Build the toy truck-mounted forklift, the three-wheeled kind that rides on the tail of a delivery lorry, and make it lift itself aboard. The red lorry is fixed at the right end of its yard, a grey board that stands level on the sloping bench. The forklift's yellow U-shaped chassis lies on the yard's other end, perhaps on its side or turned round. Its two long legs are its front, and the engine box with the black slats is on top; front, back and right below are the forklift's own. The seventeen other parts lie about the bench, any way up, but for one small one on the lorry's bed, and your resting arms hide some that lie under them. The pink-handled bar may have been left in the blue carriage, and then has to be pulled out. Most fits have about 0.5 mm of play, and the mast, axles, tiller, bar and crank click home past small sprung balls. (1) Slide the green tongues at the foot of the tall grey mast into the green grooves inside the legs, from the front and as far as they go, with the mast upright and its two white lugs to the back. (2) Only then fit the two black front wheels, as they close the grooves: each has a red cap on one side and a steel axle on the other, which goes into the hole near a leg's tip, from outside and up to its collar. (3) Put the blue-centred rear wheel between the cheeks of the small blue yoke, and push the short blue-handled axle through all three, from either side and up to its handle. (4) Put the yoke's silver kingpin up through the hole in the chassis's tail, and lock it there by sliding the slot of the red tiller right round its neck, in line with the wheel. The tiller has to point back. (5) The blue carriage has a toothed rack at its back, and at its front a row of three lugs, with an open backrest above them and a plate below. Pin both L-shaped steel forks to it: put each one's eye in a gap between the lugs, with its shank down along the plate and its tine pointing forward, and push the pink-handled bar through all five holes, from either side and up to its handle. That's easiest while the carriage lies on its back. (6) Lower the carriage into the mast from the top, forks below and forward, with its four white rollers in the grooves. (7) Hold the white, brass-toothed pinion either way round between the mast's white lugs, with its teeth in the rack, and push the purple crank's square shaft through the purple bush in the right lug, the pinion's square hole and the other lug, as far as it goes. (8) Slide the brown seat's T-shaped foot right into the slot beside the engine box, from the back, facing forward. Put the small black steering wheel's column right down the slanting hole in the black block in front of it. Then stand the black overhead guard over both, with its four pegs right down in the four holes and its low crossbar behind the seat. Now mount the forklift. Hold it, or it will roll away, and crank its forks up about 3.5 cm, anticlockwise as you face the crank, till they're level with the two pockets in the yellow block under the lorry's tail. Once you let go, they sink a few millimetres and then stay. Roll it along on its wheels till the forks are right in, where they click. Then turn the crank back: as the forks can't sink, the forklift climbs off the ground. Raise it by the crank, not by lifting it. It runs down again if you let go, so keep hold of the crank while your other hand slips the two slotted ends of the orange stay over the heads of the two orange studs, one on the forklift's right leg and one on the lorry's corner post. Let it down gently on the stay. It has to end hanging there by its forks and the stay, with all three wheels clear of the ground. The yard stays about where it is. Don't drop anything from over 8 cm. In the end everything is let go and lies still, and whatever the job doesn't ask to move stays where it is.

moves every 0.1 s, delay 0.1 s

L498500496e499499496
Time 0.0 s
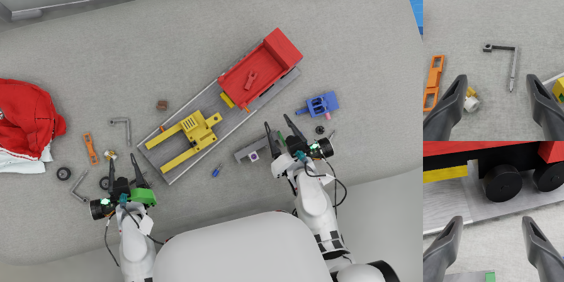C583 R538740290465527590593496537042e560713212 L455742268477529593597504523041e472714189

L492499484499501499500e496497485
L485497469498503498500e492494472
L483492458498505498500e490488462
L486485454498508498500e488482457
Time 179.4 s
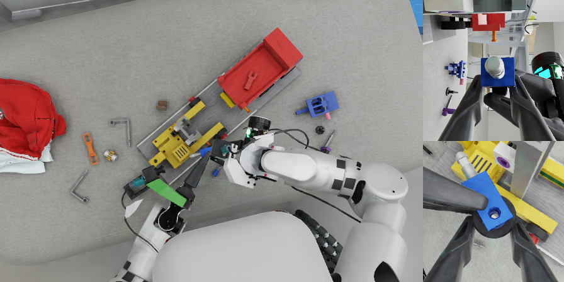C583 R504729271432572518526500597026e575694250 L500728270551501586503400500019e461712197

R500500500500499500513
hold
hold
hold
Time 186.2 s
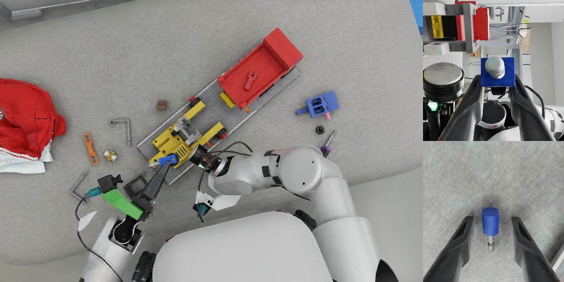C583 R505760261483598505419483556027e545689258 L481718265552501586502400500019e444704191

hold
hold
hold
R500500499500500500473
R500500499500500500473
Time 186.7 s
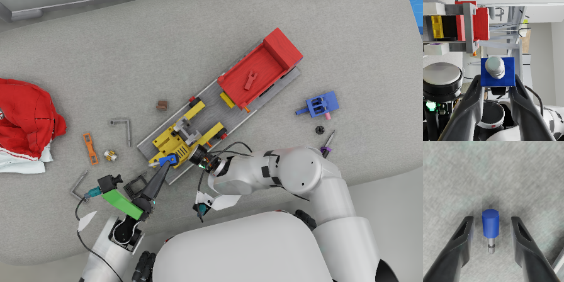C583 R505761261483598505419483556020e545689258 L481718265552501586502400500019e444704191

R500500500500500500487
R500500500500500500492
R500500500500500500492
R500500500500500500492
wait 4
R500497500
R500494500
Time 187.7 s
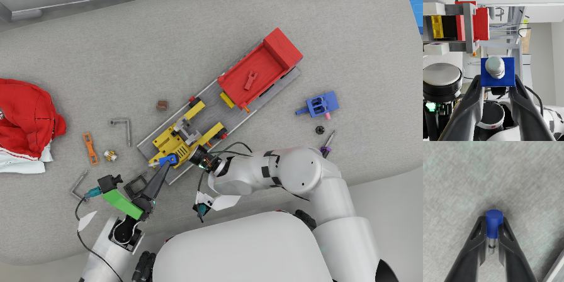C583 R505760260484598505419483556009e545689258 L481718265552501586502400500019e444704191

R500489501
R500486501
R500488502
R500490502
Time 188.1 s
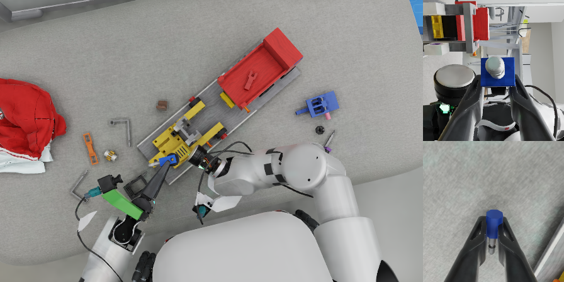C583 R505756260484599505419484556009e546686259 L481718265552501586502400500019e444704191

R500494501
R500498501
hold
hold
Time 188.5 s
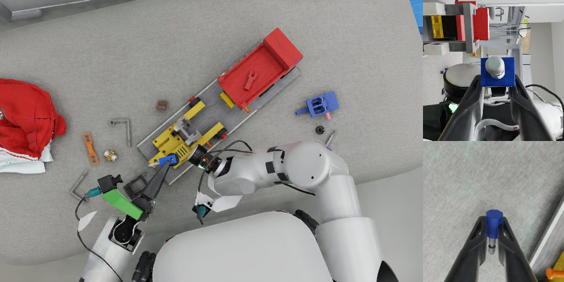C583 R505754260483598505419483556009e547685260 L481718265552501586502400500019e444704191

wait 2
R500499500499501501492e501500500
R499499496495503503492e504500500
R496498492490506507492e508502500
R494496488485509511492e512503500
R493492487481512515492e515503500
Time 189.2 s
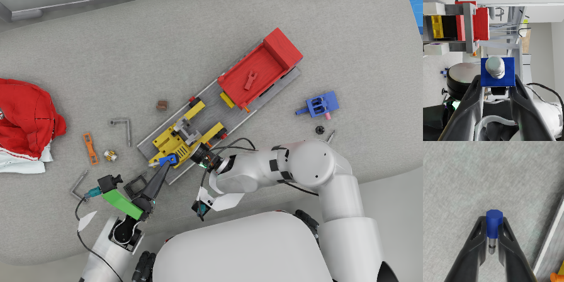C583 R503753257474596493425484564009e550686260 L481718265552501586502400500019e444704191

R491487489479514518492e518503500
R489482492478515521492e520503499
R489477497479517523492e521503498
R490472504480518525492e522502497
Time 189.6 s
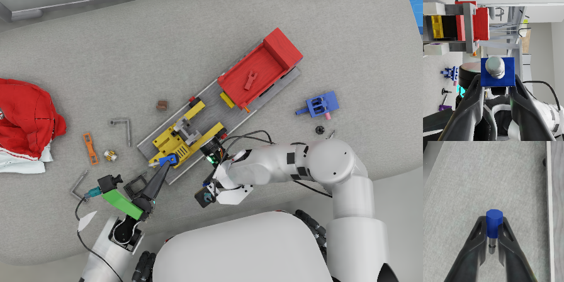C583 R499747254446581475443487581009e557686260 L481718265552501586502400500019e444704191

R492468510482518527492e523502496
R496465516484519527492e523501495
R501464521487518526492e522500495
R505465523490517524492e520499495
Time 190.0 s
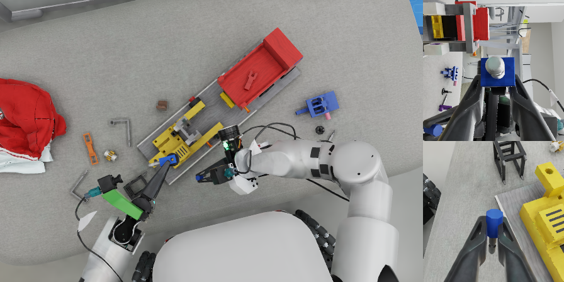C583 R496732259414545478471493596009e566687259 L481718265552501586502400500019e444704191

R509468523493516522492e518499494
R511472522495514520492e516499494
R511477519496512516492e513499495
R510483514498509511492e510499496
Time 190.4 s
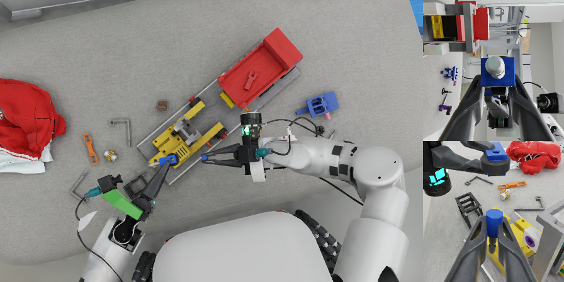C583 R499719268401514495495497600009e573687257 L481718265552501586502400500019e444704191

R507490508499505507492e506499498
R503496503500502503492e502500499
hold
hold
